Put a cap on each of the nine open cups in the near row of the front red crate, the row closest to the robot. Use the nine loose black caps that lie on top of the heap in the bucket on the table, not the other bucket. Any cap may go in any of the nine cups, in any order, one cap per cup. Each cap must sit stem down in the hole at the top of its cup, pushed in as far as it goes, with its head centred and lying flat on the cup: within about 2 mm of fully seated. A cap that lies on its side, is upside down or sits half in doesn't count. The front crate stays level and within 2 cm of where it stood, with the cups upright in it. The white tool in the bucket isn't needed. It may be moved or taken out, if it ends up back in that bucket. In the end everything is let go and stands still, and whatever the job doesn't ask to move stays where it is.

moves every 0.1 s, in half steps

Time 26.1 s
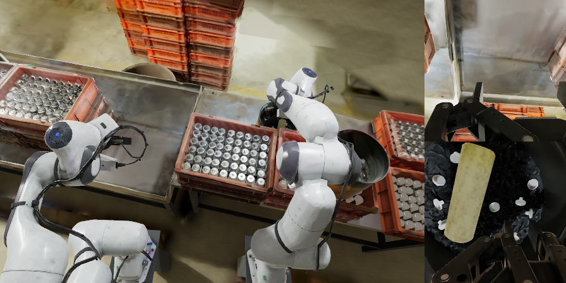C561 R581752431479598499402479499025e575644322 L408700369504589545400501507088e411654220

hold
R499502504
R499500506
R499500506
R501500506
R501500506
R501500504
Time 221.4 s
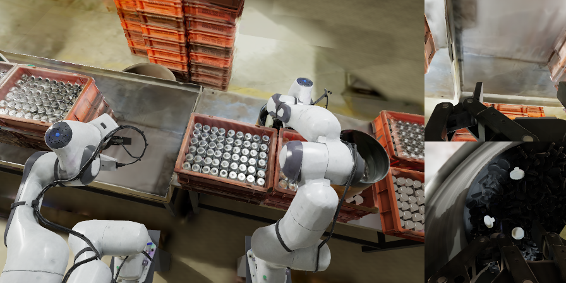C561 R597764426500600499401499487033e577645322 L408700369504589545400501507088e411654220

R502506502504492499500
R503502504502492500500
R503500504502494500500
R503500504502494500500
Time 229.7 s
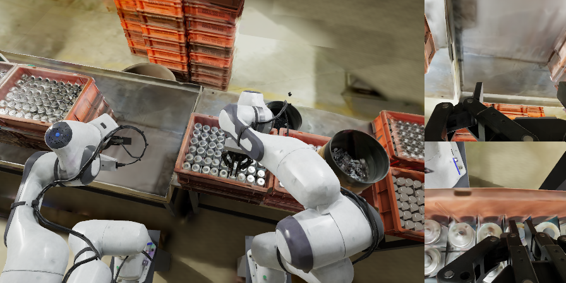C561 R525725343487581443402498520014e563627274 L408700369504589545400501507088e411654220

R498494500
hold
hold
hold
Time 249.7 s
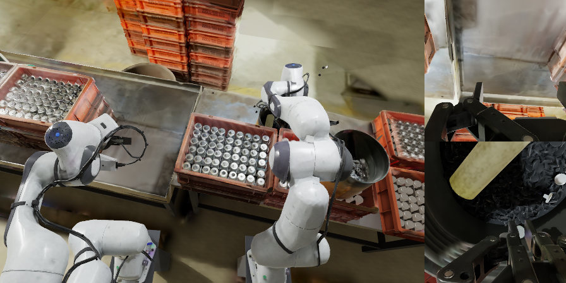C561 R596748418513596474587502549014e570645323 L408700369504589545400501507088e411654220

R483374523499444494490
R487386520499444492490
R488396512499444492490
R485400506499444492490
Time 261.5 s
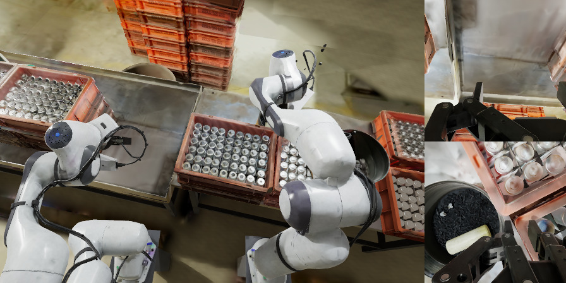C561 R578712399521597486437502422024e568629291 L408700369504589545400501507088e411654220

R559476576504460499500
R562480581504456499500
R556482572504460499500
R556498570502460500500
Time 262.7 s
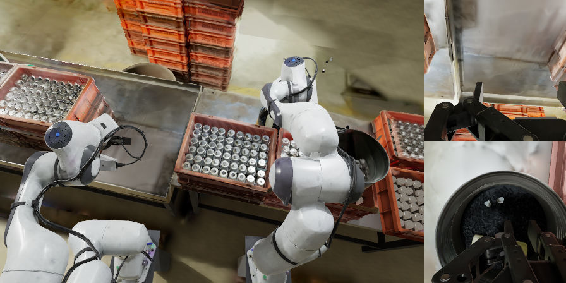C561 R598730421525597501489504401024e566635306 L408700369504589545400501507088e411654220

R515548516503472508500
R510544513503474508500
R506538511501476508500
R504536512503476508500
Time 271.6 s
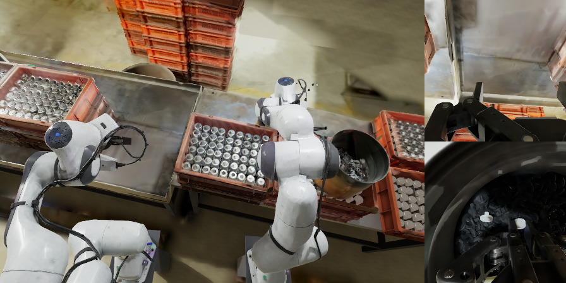C561 R598764426521598494452505412014e562647325 L408700369504589545400501507088e411654220

R499496496
R500496498
R500496500
R500496500
R500496500
R500496500
R500496502
R500498502
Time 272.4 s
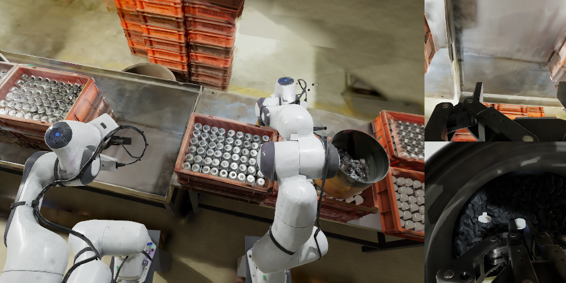C561 R598764425521598494452505412014e562647325 L408700369504589545400501507088e411654220

R500502502
R500502500502500500519
R500502500502500500519
R500502500502500500519
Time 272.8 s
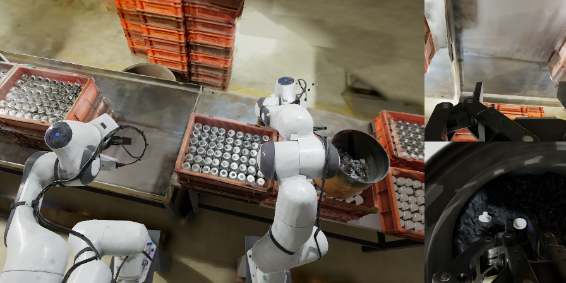C561 R598764425521598494452505412028e562647325 L408700369504589545400501507088e411654220

R500502500502500500510
hold
hold
hold
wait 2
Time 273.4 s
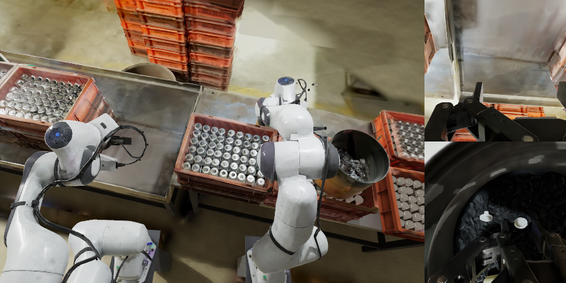C561 R598764426521598494452505412033e562647325 L408700369504589545400501507088e411654220

R502502498
R501502496
R500490498
R500478498
R503472495501496506500
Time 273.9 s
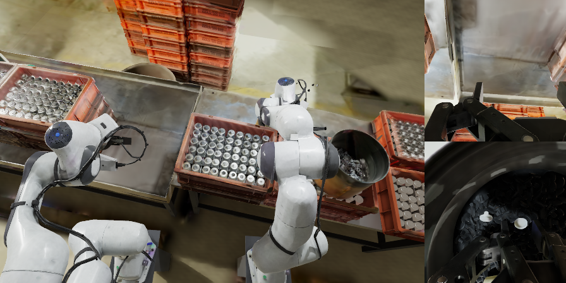C561 R598764426521598495453505412033e562647325 L408700369504589545400501507088e411654220

R505466495502490510500
R509466493503482520500
R511468490502476526500
R511478490503474530500
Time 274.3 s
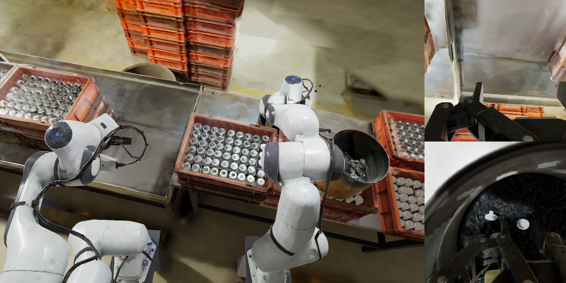C561 R600761426514599498460503408033e565645323 L408700369504589545400501507088e411654220

R509486493502476528500
R505496491502480524500
R498504490501484520500
R493504491500490514500
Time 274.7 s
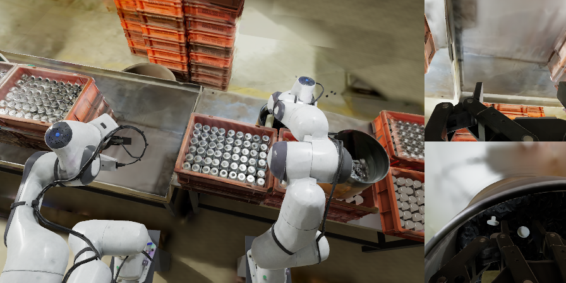C561 R602761425503600500469501405033e569645322 L408700369504589545400501507088e411654220

R489506494499494508500
R489508494501496506500
R487512494
R491512495
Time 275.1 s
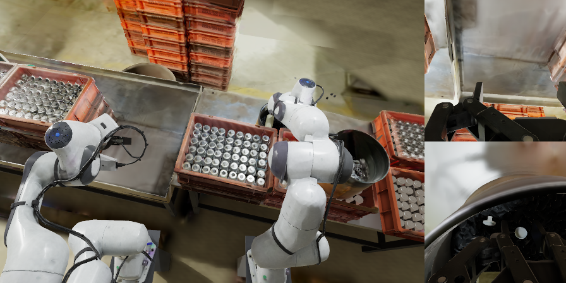C561 R601763424502600500470500405033e569645323 L408700369504589545400501507088e411654220

R493512495
R495506497
hold
hold
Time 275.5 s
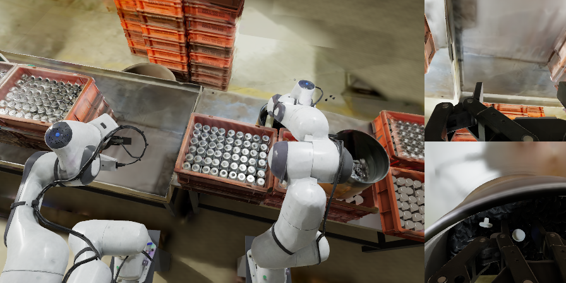C561 R601765424502600500470500405033e569645323 L408700369504589545400501507088e411654220

R496498503
R496498503
hold
R500496502
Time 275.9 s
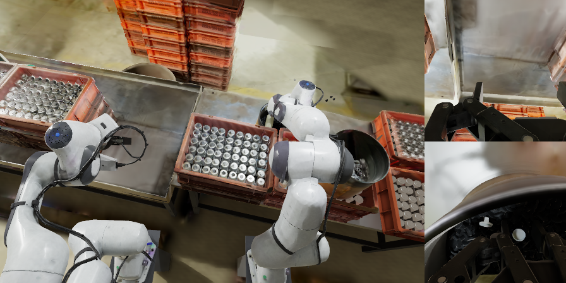C561 R601765424500600500471500404033e570645323 L408700369504589545400501507088e411654220

R500496502
R498494502
R498494502
R498494502
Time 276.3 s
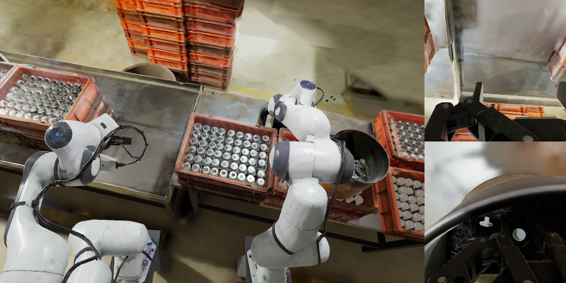C561 R601765424500600500471500404033e570645322 L408700369504589545400501507088e411654220

hold
hold
hold
hold
hold
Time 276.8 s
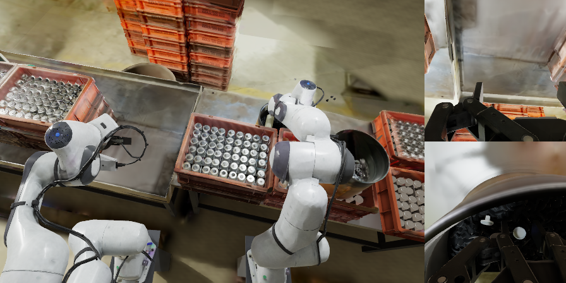C561 R601764424500600501471500404033e570644322 L408700369504589545400501507088e411654220

R500502498498500500468
R500502498498500500468
R500502498498500500469
R500502500498500500484
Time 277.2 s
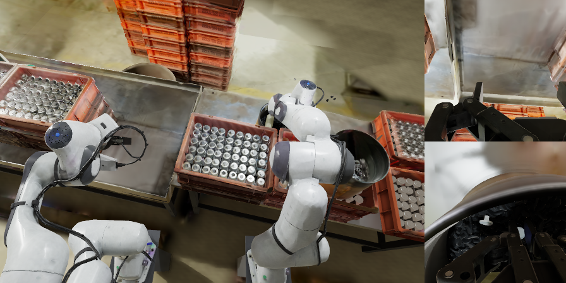C561 R600764424500600500471500404014e570644322 L408700369504589545400501507088e411654220

R500500500498500498487
R502502502500500498487
R502502502500500498487
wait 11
R500474502500502498490
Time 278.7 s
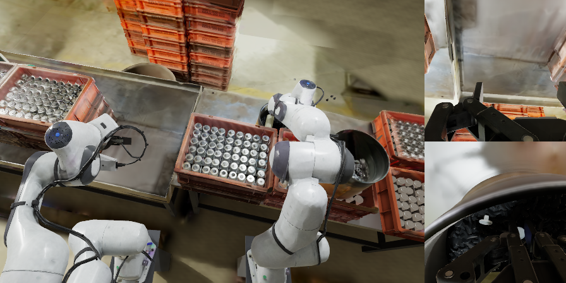C561 R600764424500600500471500404014e570644322 L408700369504589545400501507088e411654220

R500446502500504498490
R490402502497514494490
R479364497497524492490
R467336495494534489490
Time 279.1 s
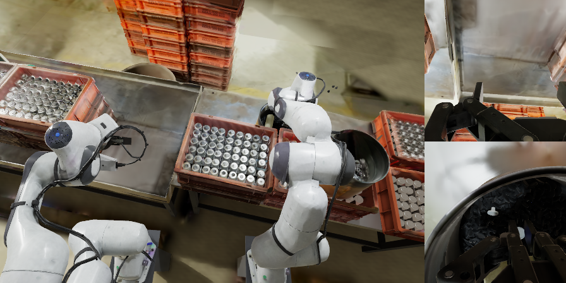C561 R600753426504600498464500407014e569643320 L408700369504589545400501507088e411654220

R460326492494538489490
R459328486492544487490
R461334482492546485490
R456350466490548485490
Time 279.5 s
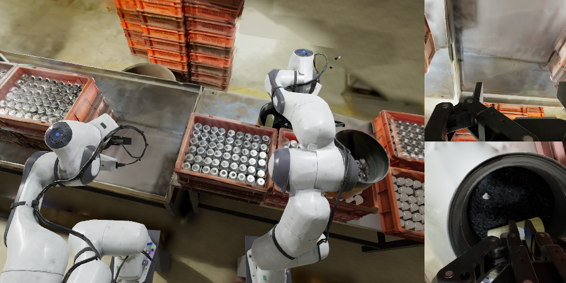C561 R593727425510599493444500417014e567639314 L408700369504589545400501507088e411654220

R450362451488550486490
R447398434488546488490
R449428423488540490490
R455454418490536489490
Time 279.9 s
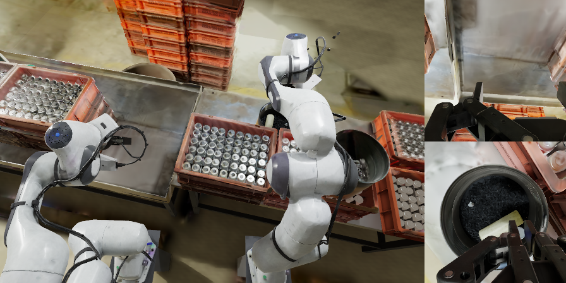C561 R585712418515598484426500432014e565637310 L408700369504589545400501507088e411654220

R455474410489534492490
R454486402489534494490
R453496396489532494490
R452500390489532496490
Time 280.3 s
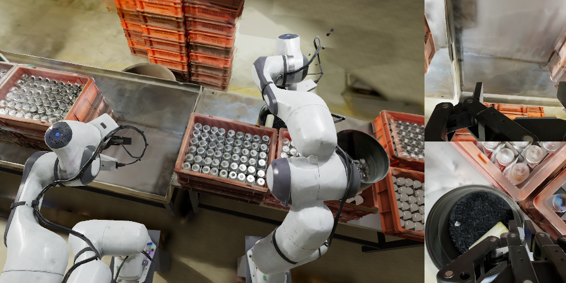C561 R579709407516595475415500447014e564635306 L408700369504589545400501507088e411654220

R450504387489532496490
R450504388489530496490
R450506388488530498490
R448508389488532498490
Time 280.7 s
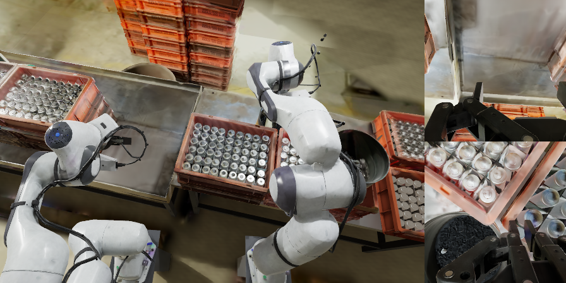C561 R572710395515593466407501463014e565632300 L408700369504589545400501507088e411654220

R448510389488532500490
R442514390488532502490
R436516389488532504490
R433516387489534506490
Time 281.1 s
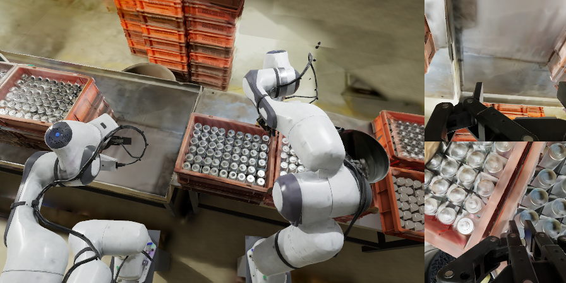C561 R566713382512590458402503478014e565631295 L408700369504589545400501507088e411654220

R445510410493524507490
R445510410493524509490
R442512404493526509490
R435514395491530509490
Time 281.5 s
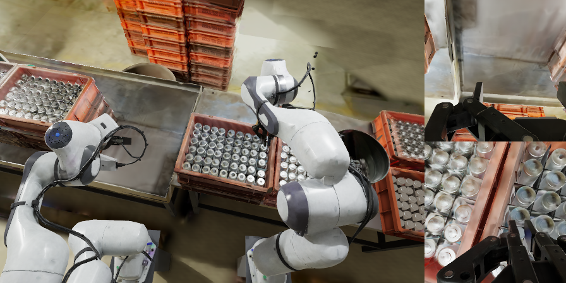C561 R560715372507588452400503491014e567629290 L408700369504589545400501507088e411654220

R445512408493524509490
R442510404493524509490
R440512402493524509490
R435514395491528509490
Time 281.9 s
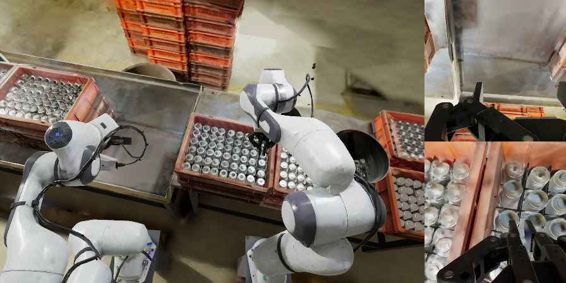C561 R554718362501585448400503503014e569628284 L408700369504589545400501507088e411654220

R443510410493522509490
R448512413495520509490
R453514418497518509490
R453516422499518508490
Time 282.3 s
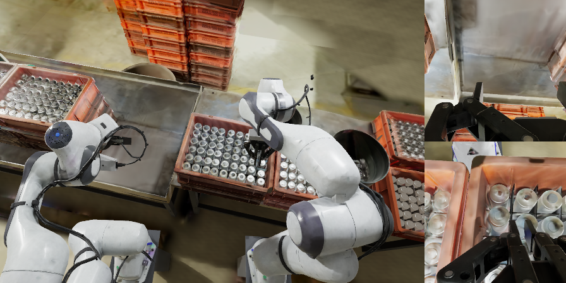C561 R549720352496583444401503512014e570628279 L408700369504589545400501507088e411654220

R456514430500516510490
R462510441502514510490
R468508450502512510490
R469508456504510510490
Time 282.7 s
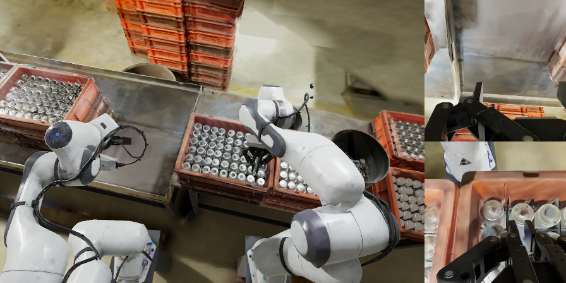C561 R547722346493582443401503517014e572627275 L408700369504589545400501507088e411654220

R471508460503508508490
R472508462503508508490
R472508462503508508490
R472508462504508510490
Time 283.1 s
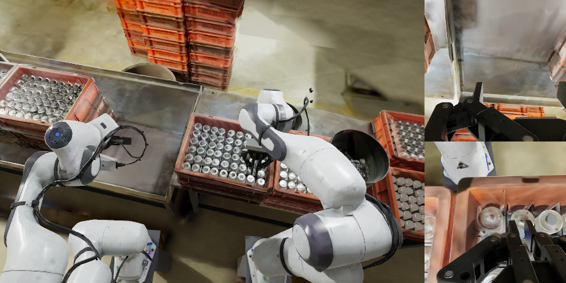C561 R546724343492581442402503519014e572627273 L408700369504589545400501507088e411654220

R472506464504508510490
R475502470504508510490
R476498474503506508490
R476498477503506508490
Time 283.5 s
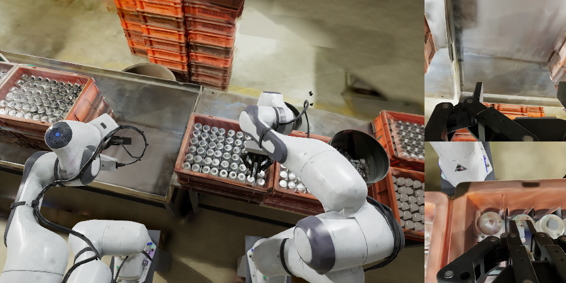C561 R545725342491581442402503520014e573627271 L408700369504589545400501507088e411654220

R477496481503506508490
R477496481503506508490
R477496481503506508490
R483498482505504507490
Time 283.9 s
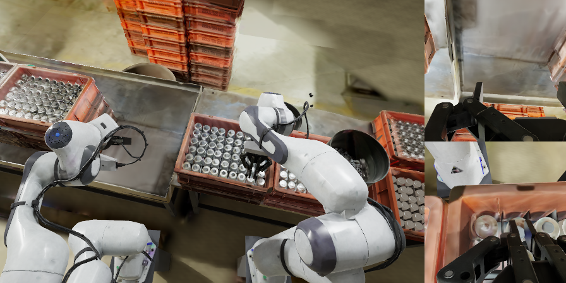C561 R543725340488581442402501521014e573628270 L408700369504589545400501507088e411654220

R490498487505502505490
R497498492
hold
hold
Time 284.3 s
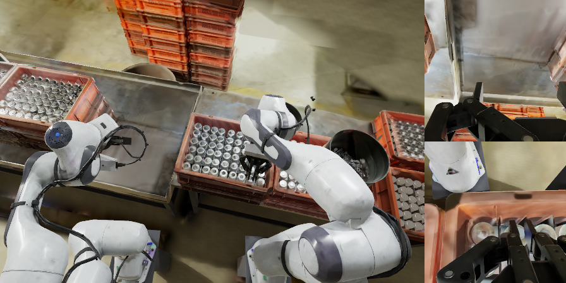C561 R542724339486582444402499522014e575628267 L408700369504589545400501507088e411654220

R501502504
R501502504
R501502504
R501502504
R501502504
R501502504
R501502504
R501502504
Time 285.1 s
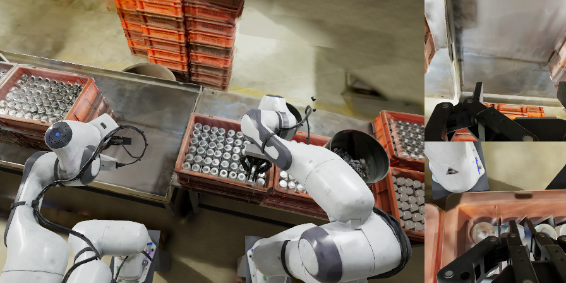C561 R542724339486582444403499522014e575628266 L408700369504589545400501507088e411654220

R501502504
R501500504
R501500506
R501500506498500500490
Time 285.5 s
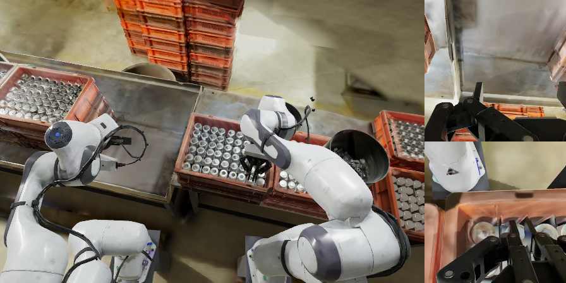C561 R543725339486582444403499522014e574628267 L408700369504589545400501507088e411654220

R501502506
R503506504496500499490
R502510500
R502512500493498497490
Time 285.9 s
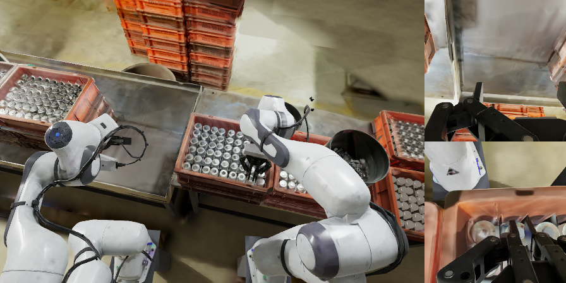C561 R543726339487581443403500523014e574628269 L408700369504589545400501507088e411654220

R502508500
R500504500
hold
hold
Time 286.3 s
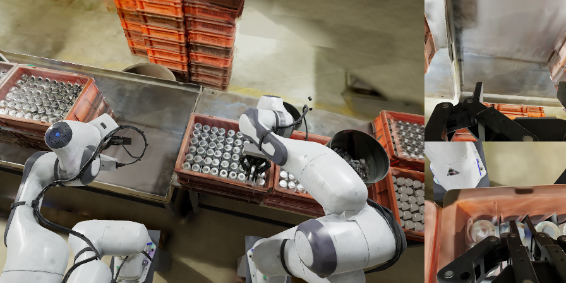C561 R543726339487580442403501522014e573628270 L408700369504589545400501507088e411654220

R502502498
R504502497
R504502497
R502502498
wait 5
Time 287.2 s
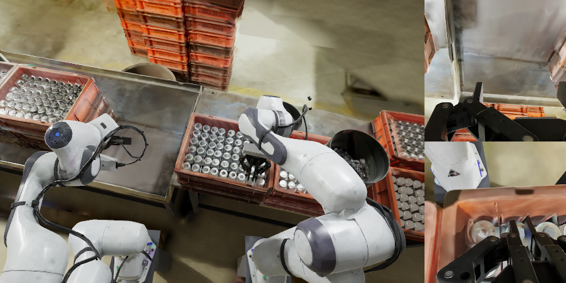C561 R543726339488580441403501522014e573628271 L408700369504589545400501507088e411654220

R502502500500500500514
R502502500500500500511
R502502500500500500511
hold
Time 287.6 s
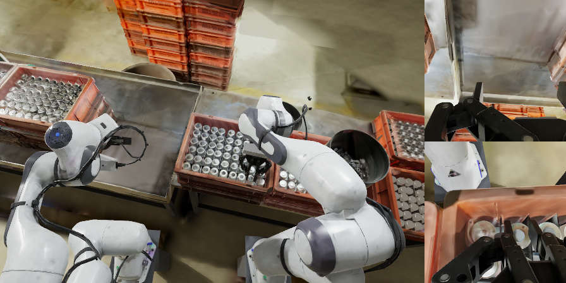C561 R543726339488580441403501522025e573628271 L408700369504589545400501507088e411654220

hold
hold
hold
hold
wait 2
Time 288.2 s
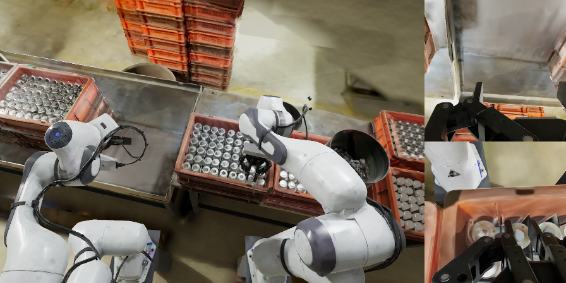C561 R543726339487580441403501522024e573628271 L408700369504589545400501507088e411654220

hold
R507476517504504499500
R514448534508508499500
R526442561512514498500
R537440577514520496500
R546446584513524494500
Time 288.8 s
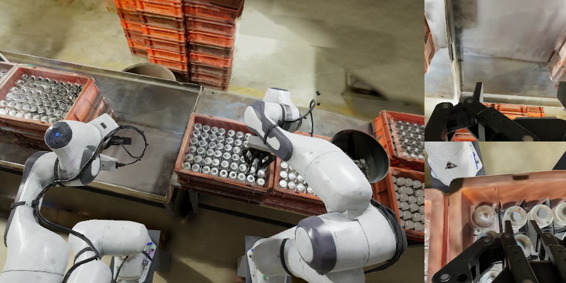C561 R546721347483583447404499528024e574628271 L408700369504589545400501507088e411654220

R539460567509520493500
R539466569511520492500
R540470575513524490500
R544470584515528490500
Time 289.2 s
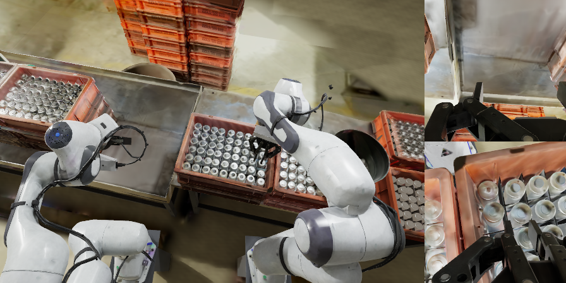C561 R551718357479587454408498538024e573628274 L408700369504589545400501507088e411654220

R537470567513522490500
R539470569513524490500
R540468575514528488500
R543468580516530487500
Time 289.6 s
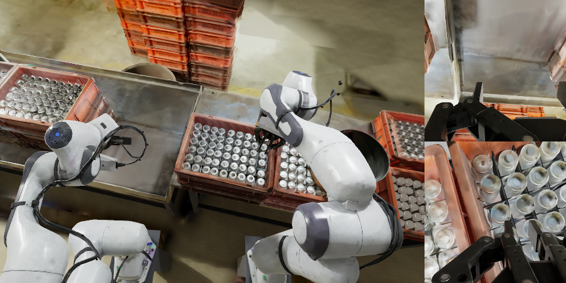C561 R556716368478590464413498549024e573628276 L408700369504589545400501507088e411654220

R548466586516534485500
R548466587518534485500
R545468580516532485500
R545468582516534483500
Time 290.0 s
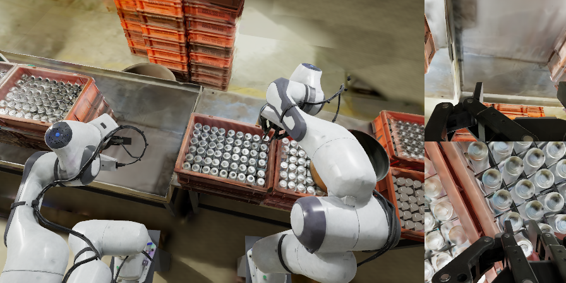C561 R563714381478594476421497562024e573628279 L408700369504589545400501507088e411654220

R546470584516536483500
R543470576514532484500
R545472578514534484500
R547472582513536482500
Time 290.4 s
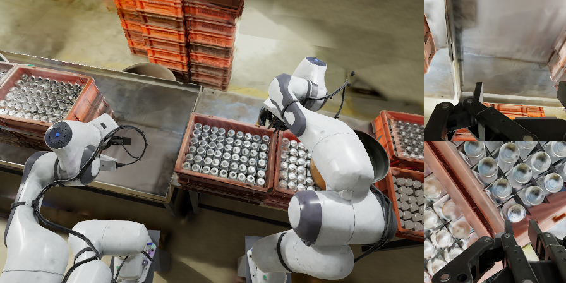C561 R569712392482597487432497573024e572628283 L408700369504589545400501507088e411654220

R542474574514534484500
R545476578513534482500
R545478582513536482500
R542478574511532482500
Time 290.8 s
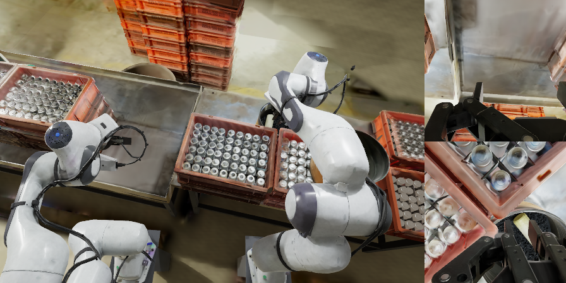C561 R575712404489599496444497583024e571629287 L408700369504589545400501507088e411654220

R545482578509534482500
R547486582509536480500
R545488578509534480500
R547502578509534480500
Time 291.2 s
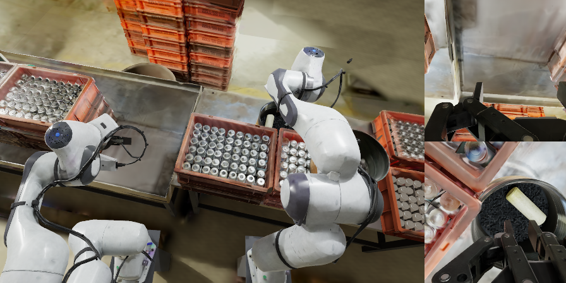C561 R581713415498600502457497590024e570630294 L408700369504589545400501507088e411654220

R548514575509534480500
R547520567509534480500
R546534560507534481500
R545544552507534481500
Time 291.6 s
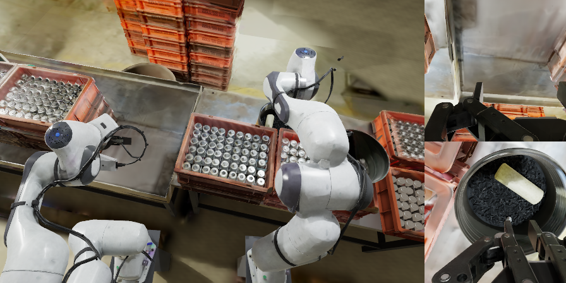C561 R587719424508599506471497596024e568633302 L408700369504589545400501507088e411654220

R546550547507534481500
R545558539507534481500
R542564532507534481500
R538568524505532481500
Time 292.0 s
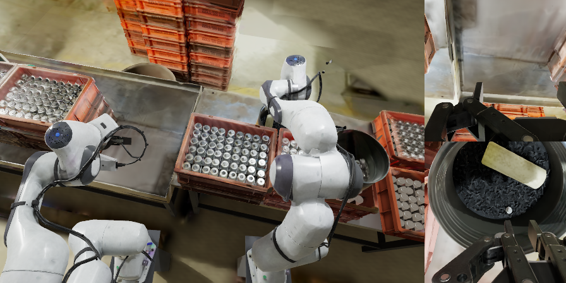C561 R593731430519598506485496599024e566636309 L408700369504589545400501507088e411654220

R527550516504526485500
R522546511504522487500
R519538507504520489500
R519532505504518489500
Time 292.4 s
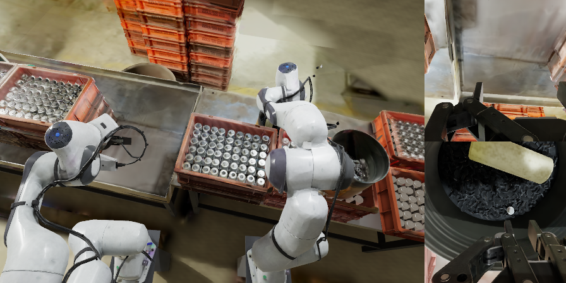C561 R597742432526596505495497600024e565640316 L408700369504589545400501507088e411654220

R517528503505518491500
R512518502505514493500
R510512500505512495500
R510506498503510495500
